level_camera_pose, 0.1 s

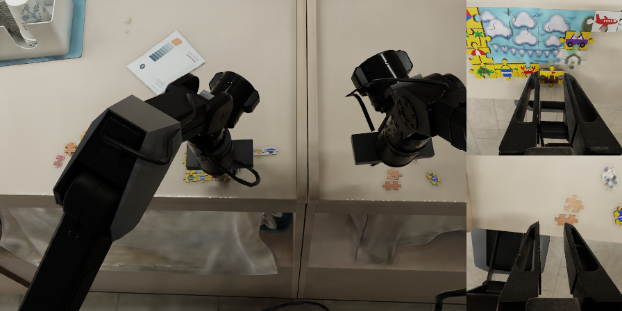R 167 791 375, -1 98 20, 100 0 7, 18. L -85 842 386, 0 100 7, 100 0 0, 19. Camera 862, -8 89 44, 100 8 0
R542698344499598520600500507018 L479710347500600507600500500019

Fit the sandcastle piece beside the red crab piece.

L477709348501600507600499501014
